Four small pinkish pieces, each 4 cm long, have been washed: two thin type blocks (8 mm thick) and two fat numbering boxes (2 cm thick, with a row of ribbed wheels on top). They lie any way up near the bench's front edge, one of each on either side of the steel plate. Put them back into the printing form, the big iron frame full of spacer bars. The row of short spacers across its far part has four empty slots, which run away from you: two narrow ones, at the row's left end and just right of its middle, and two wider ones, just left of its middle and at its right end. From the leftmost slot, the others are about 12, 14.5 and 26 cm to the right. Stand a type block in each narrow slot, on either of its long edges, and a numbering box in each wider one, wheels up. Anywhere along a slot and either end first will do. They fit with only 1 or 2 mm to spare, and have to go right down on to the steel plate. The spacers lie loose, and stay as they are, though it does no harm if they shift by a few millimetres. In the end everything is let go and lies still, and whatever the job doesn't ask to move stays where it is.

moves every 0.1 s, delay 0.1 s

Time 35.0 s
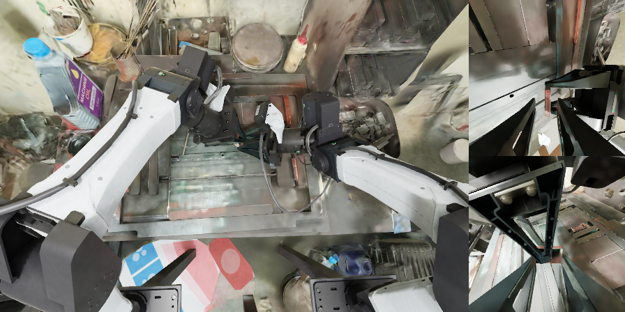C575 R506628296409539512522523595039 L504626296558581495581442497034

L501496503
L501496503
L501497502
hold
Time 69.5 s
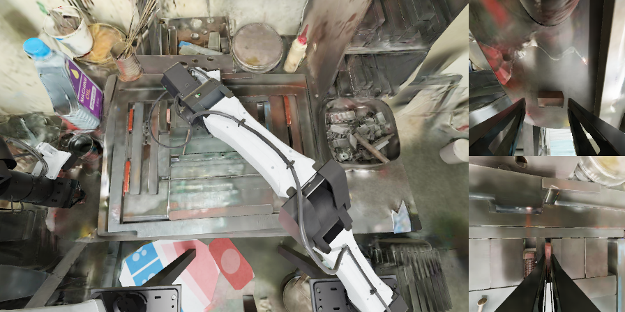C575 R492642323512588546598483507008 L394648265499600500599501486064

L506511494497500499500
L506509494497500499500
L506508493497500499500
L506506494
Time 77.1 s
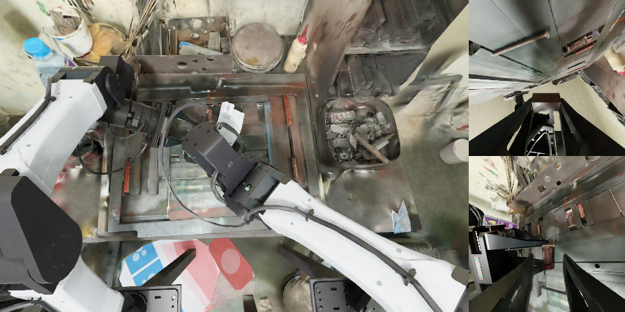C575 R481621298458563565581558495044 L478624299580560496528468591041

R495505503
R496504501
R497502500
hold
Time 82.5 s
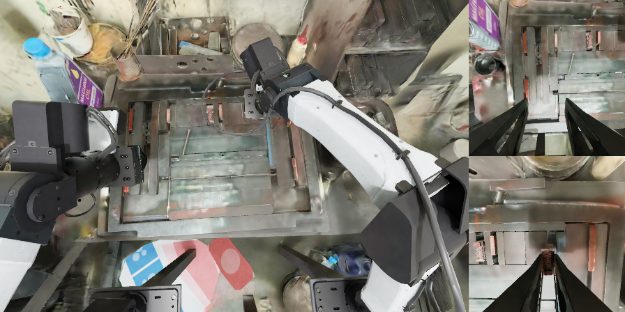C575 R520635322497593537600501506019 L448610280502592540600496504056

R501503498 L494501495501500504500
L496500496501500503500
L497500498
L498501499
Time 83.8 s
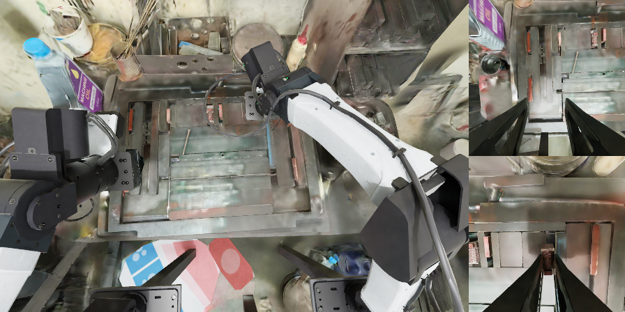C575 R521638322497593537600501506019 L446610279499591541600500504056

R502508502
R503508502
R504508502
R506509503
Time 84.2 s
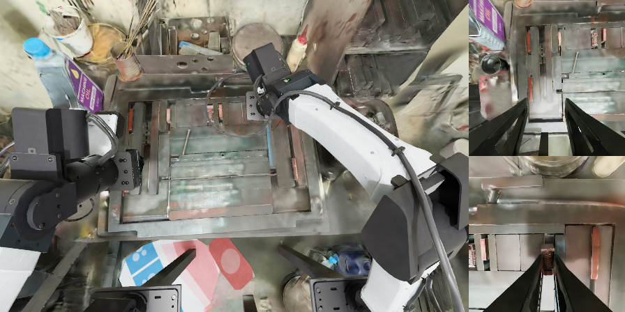C575 R521639323496592538600501507019 L446610279499591541600500504056

R507509504
R508509505
R508510505
R504510505
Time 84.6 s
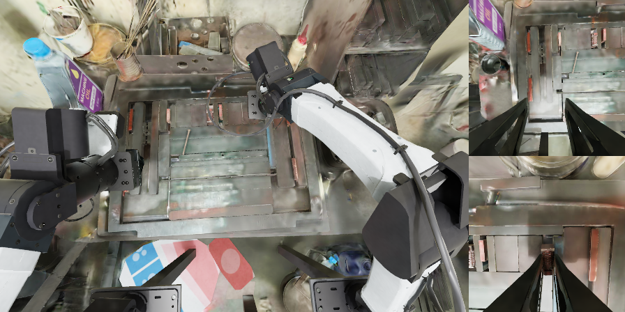C575 R522639324495592538600502507019 L446610279499591541600500504056

R502505505
R501498506
R499497506
R499497506
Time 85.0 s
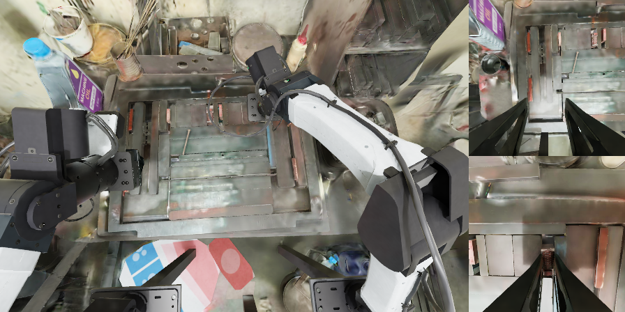C575 R522643324495593535600502507019 L446610279499591541600500504056

R500497506
R500497506
R500497506
R500497506
R500497506
R500497504
R500497502
R500497501
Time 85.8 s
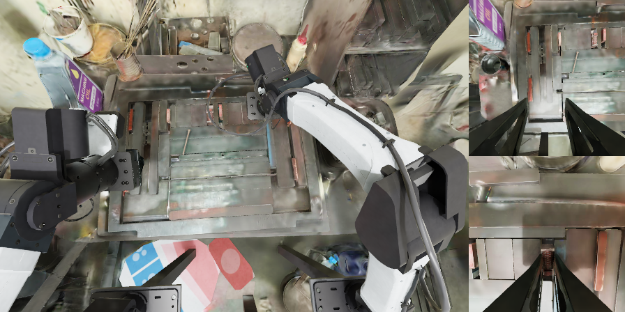C575 R522643325496593536600501507019 L446610279499591541600500504056

R500497501
R500497501
R500497501
R500497501
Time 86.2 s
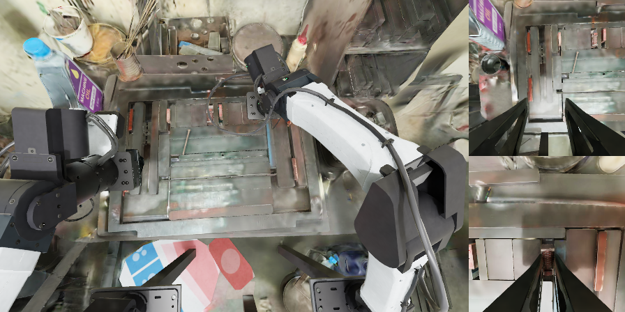C575 R522643325497593536600501507019 L446610279499591541600500504056

R500497501
R500498500
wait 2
R500499500501500500514
R500499500501500500510
R500499500500500500507
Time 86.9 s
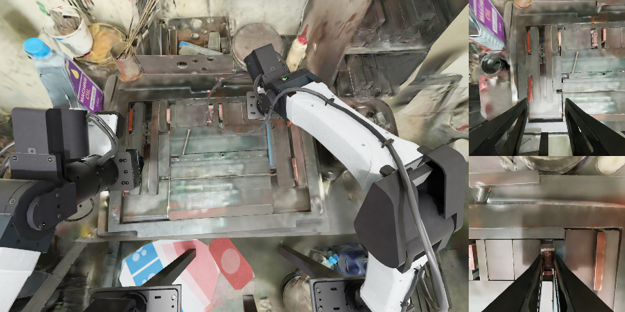C575 R522642325498593537600500506024 L446610279499591541600500504056

R498499499
R497499499
R497499499
R497499499
R497499499
R497499499
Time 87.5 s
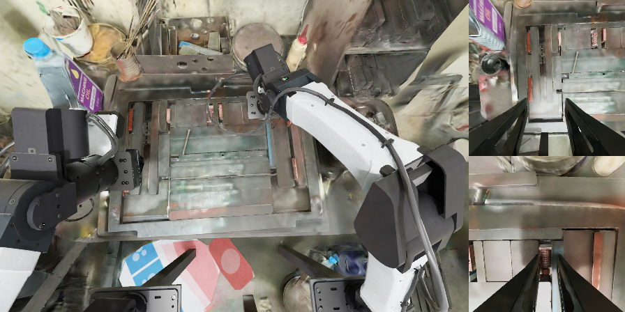C575 R522642325499593537600499506028 L446610279499591541600500504056

R498497499
R499495500
R499482500
R499469500
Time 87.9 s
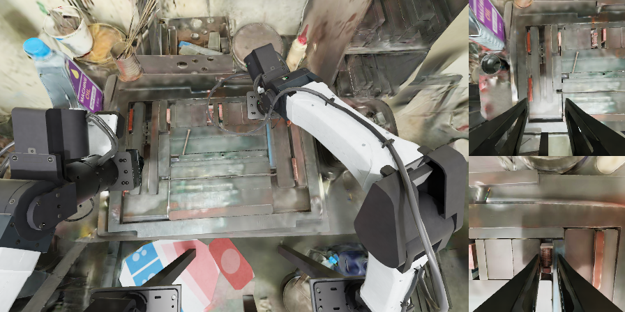C575 R522642325498593536600500507028 L446610279499591541600500504056

R499454495
R498443490504500502500
R499436481505500503500
R498435474505500503500
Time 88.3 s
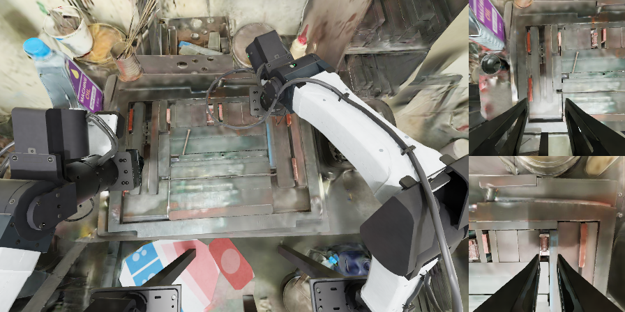C575 R524631322499594533600499506028 L446610279499591541600500504056

R496449475504500502500
R497466479503500501500
R499485488
R501495493
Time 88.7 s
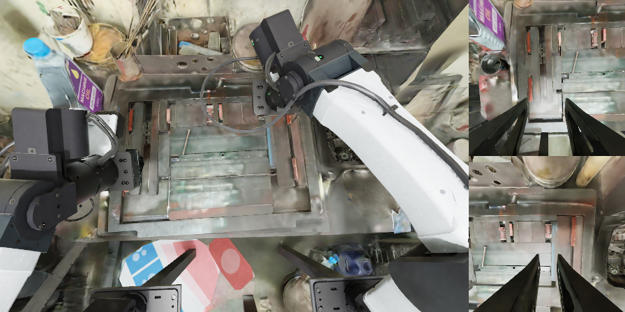C575 R522615315496593537600502507028 L446610279499591541600500504056

R502499494
R502500495
R502500495
R502499495
R503499495
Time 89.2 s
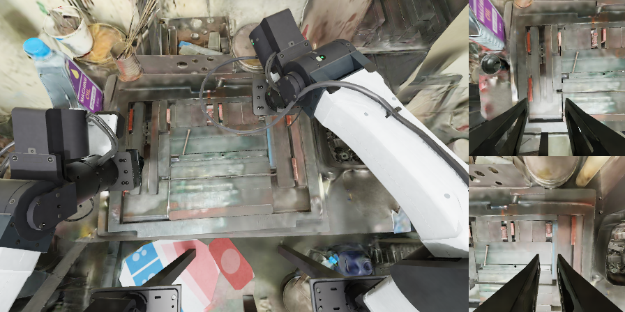C575 R522614314496593537600502507028 L446610279499591541600500504056

R503500497
R503501498
R502502499
hold
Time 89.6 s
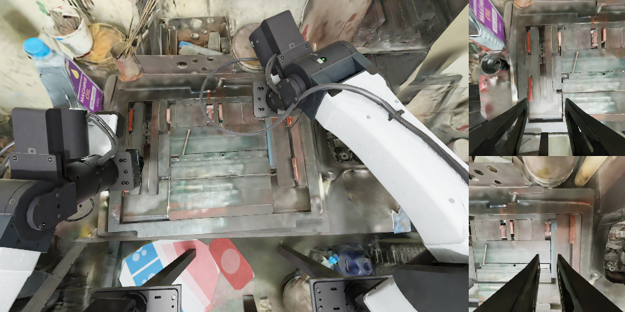C575 R523614314497593537600501506028 L446610279499591541600500504056

hold
hold
hold
hold
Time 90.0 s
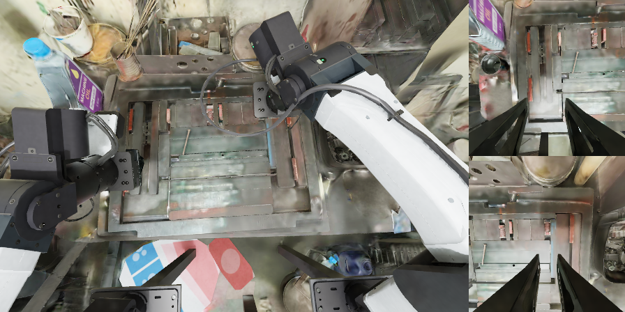C575 R523614313497593537600500506028 L446610279499591541600500504056

hold
hold
hold
hold
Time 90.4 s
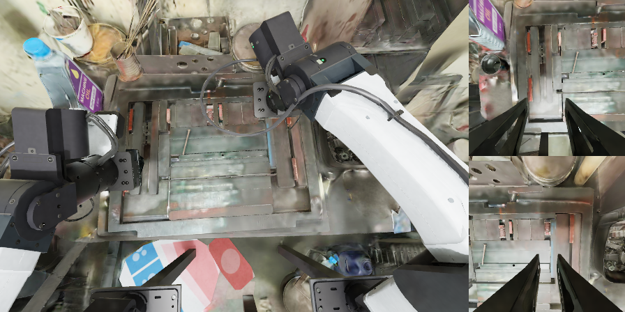C575 R523614313497593537600500506028 L446610279499591541600500504056

hold
hold
hold
hold
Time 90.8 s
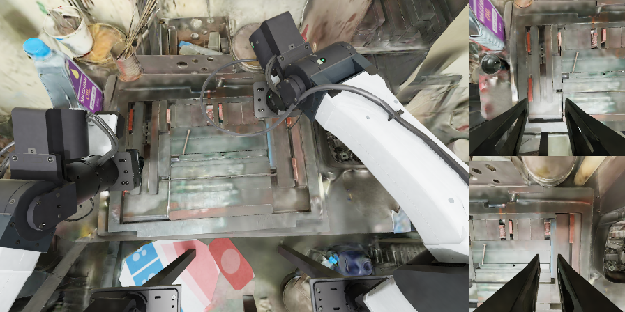C575 R523614313497593537600500506028 L446610279499591541600500504056

done
